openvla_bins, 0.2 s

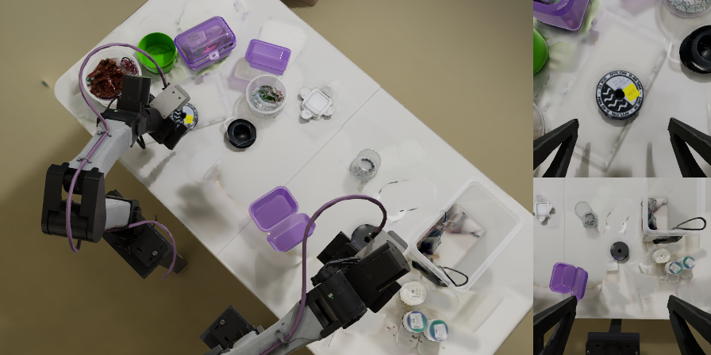R 180 161 1063, 30 -10 95, 73 67 -15, 90. L -232 -143 1386, 34 -13 93, 73 67 -17, 90. Camera 1379, 0 -25 -97

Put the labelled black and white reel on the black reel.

128 128 128 128 128 128 255 128 127 135 129 128 128 255
